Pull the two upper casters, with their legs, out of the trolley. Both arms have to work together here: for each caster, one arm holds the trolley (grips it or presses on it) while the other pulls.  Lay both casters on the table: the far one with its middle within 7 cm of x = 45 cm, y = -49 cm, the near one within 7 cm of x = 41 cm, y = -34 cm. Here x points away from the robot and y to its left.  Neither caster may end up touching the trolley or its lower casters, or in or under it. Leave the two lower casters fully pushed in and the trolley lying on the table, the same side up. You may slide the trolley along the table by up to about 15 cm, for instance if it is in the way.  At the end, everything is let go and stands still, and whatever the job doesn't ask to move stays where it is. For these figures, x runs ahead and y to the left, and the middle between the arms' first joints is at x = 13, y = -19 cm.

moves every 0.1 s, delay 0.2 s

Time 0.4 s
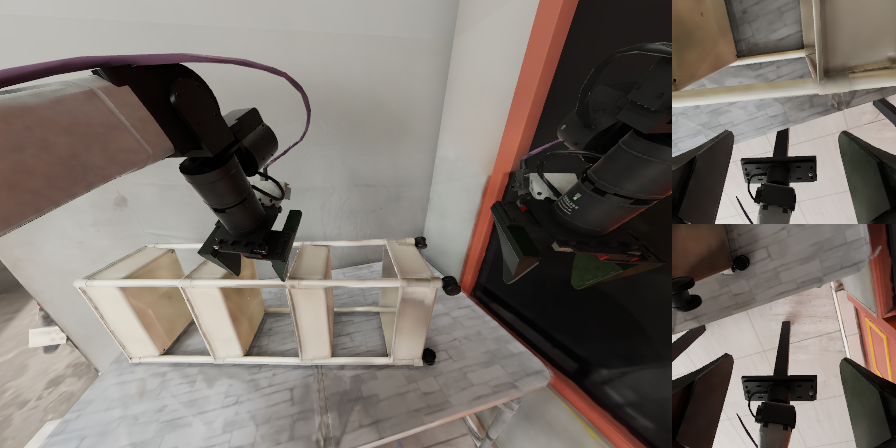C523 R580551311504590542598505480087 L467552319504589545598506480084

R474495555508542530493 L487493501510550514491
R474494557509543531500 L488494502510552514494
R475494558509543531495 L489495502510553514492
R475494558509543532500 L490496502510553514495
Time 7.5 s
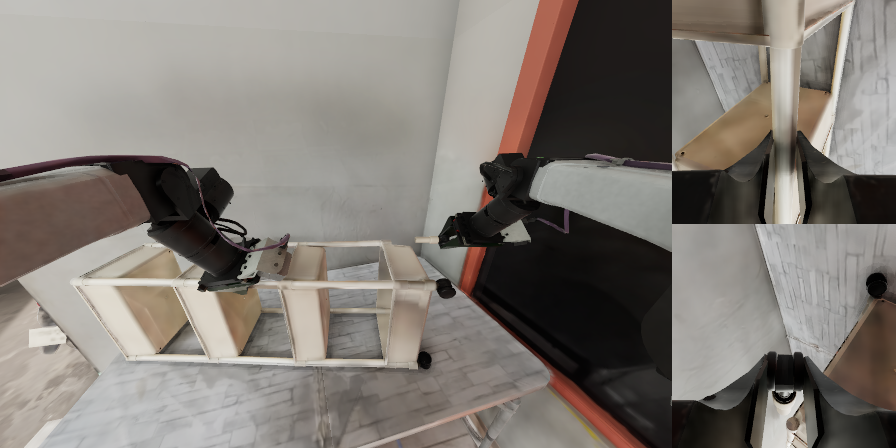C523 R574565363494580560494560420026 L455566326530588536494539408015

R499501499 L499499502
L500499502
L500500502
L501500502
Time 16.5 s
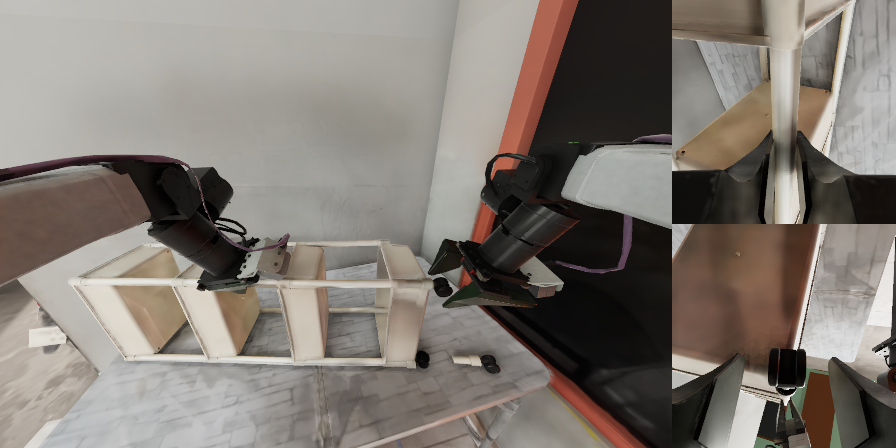C523 R551566321470593522494521402069 L454566327529589536495539408015

R501501500499500499460
R501501500499500499460
R501501500500500499470
R501501501500500499475
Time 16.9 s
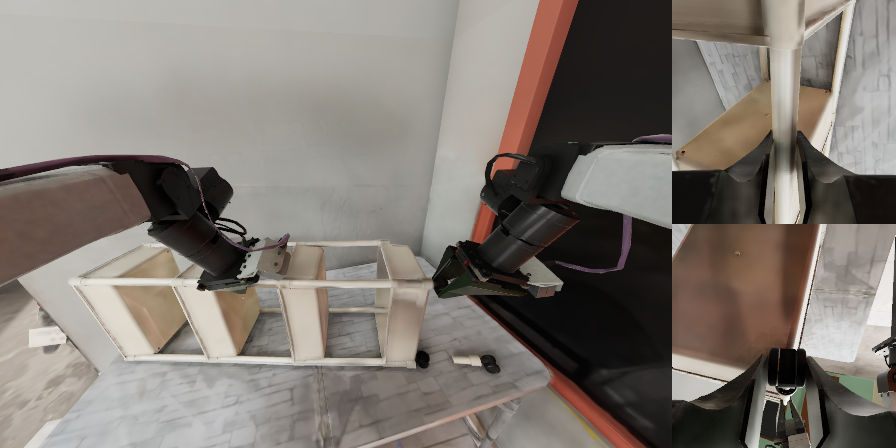C523 R551566321470593522494521402028 L454566327529589536495539408015

R501501501500500499476
R501501500500500499476
R506501499 L499500499
R511501499500499499490 L497500499
R519501498 L494500500
R525501498 L491500500
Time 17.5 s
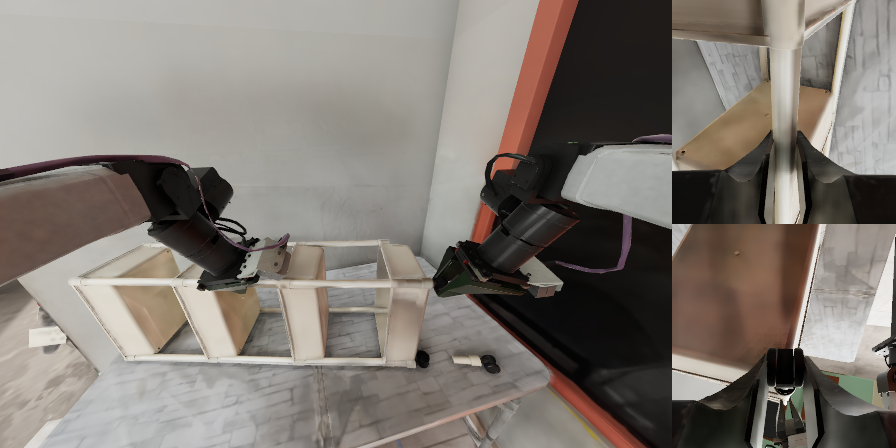C523 R551566321470593522494521402026 L454566327529589536495539408015

R532501498 L488500500
R537500497 L486500500
R527501496 L490500500
R518503496497498500490 L494500499
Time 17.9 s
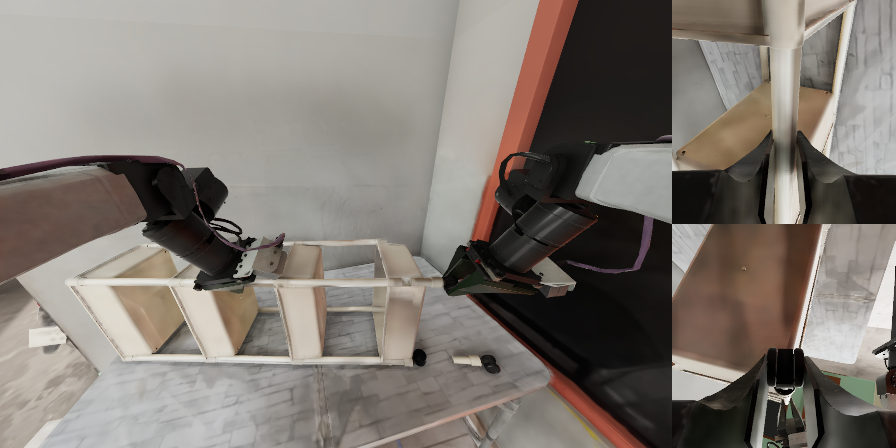C523 R558566321470592524493523403026 L452566327529588537496540408015

R510503495497498501490 L497500499
R506503496497498501490
R503502496497498501490
R503502497497499501490
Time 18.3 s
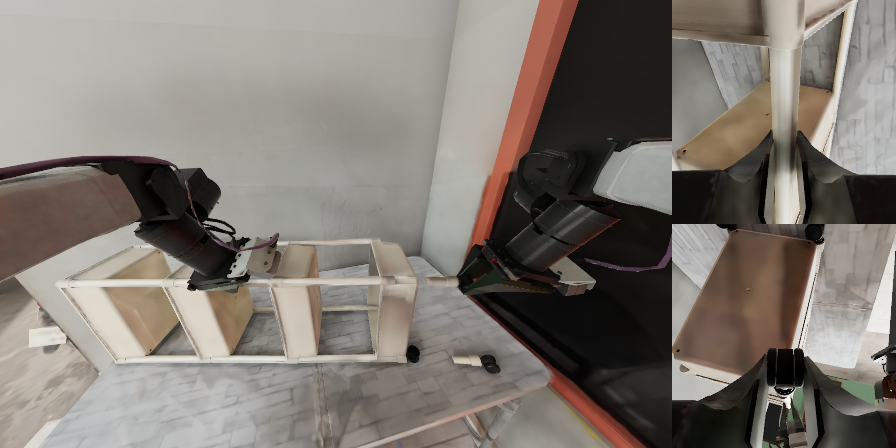C523 R563566321471593525493524403026 L449566327528588538497540409015

R503502497497499501490
R503502497 L501500498
R502502497 L501500498
R501501498 L502500498
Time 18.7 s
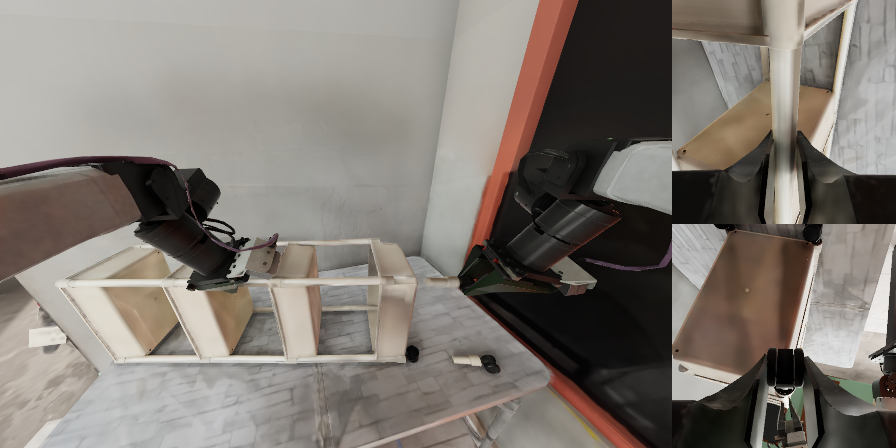C523 R563566321471593523494523403026 L449566327528588538497540409015

L502500497
L502500497
L502500497
L502500497
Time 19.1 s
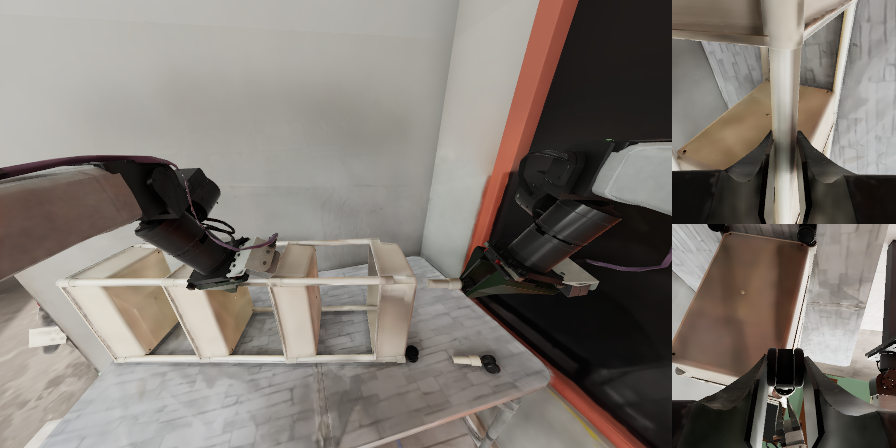C523 R564567321471593522494521402026 L449566328528588538496540408015

L502500497
L502500498
L502500498
L502499498
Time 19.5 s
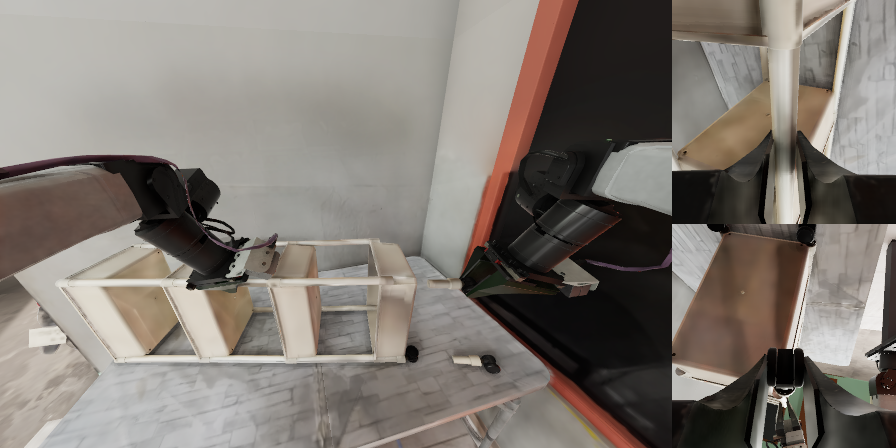C523 R564567320470593521494521402026 L449566328528589537495540408015

L502499499
L502499499
L502499499
L502499499
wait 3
R500502493
R501504485501500499490
R499519475500500497490 L501499500500500500526
R497531468499499494490 L501499500500500500526
R496546476498498490490 L500500500500500500540
R497558489496497486490 L500504499499499500521
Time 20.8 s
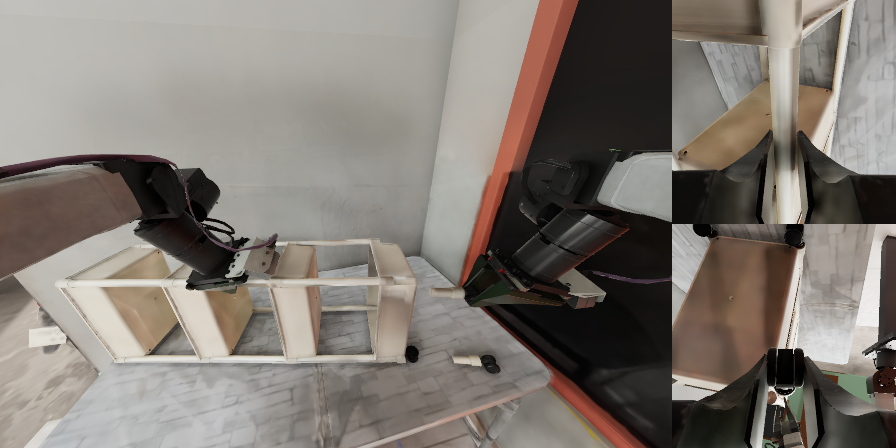C523 R564571316469593518493517402026 L449565328528589537495540409028

R498569499494497485490 L497496491498500500516
R497573502493497484490 L494488484496500500500
R499574504493498485490 L490470477497500500505
R500575505493499485490 L485457474
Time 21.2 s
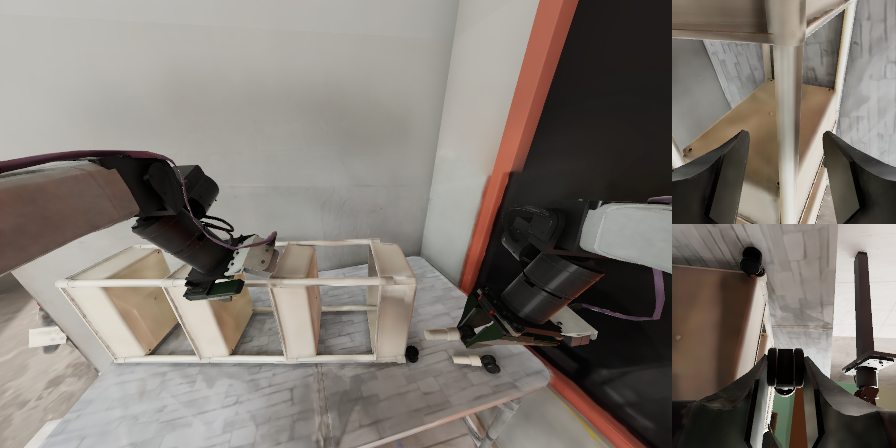C523 R560588309475596509499509400026 L449564327528589537494540409060

R502569506496500488490 L485461478498500499500
R503563506499500490490 L488473482497500499500
R504551509501501492490 L495495488494501499500
R504542511501501494490 L498507492493501499500
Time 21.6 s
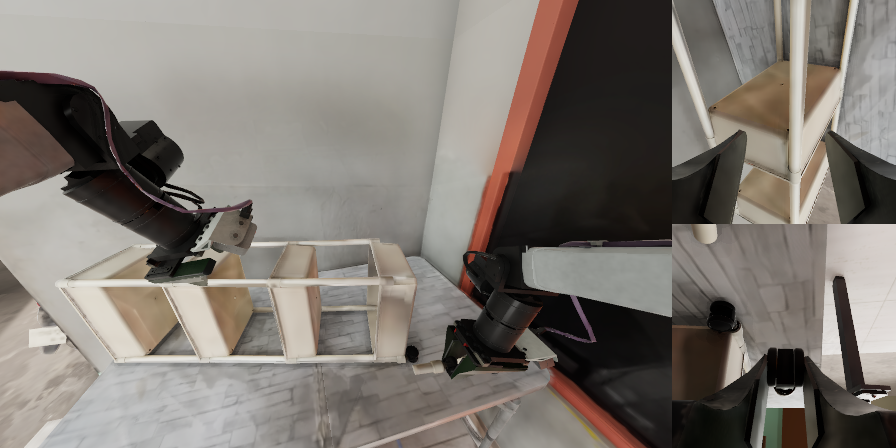C523 R558609308483599498503499400026 L444548322527586543495546411064

R503531512501501495490 L499509496493500499500
R503524509500500495490 L499508499495499499500
R502516503500500495490 L498507501496499499500
R502510500500500495490 L498506501
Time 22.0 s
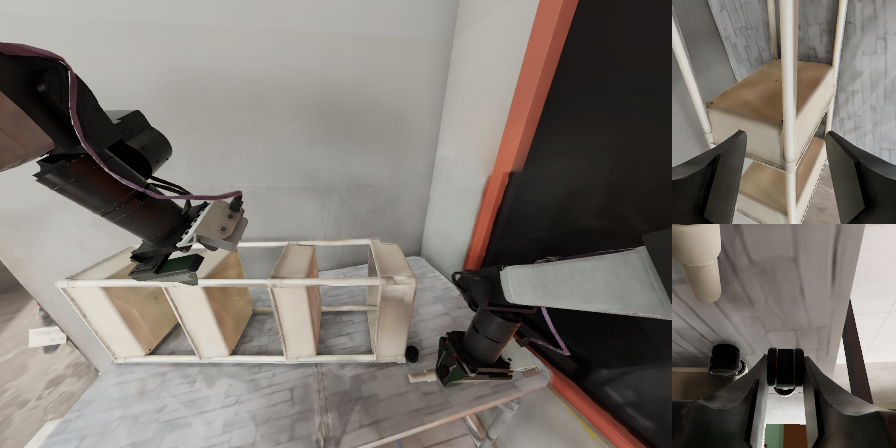C523 R558620312485599498502498400026 L444546320528587540494543410064

R502507499500500495490 L498505501
R502506497499500496490 L499504501
R502506496499500496490 L499502500
R502506496499500496490
